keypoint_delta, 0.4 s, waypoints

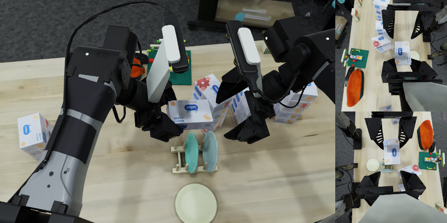R 129 544 293, -63 77 -8, -11 1 99, 85. L 24 534 290, 66 75 7, 13 -2 -99, 56. Camera 768, 0 87 49, 100 0 0

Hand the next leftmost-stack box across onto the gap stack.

R448495501501500503498499493 L501498500502497513507496485
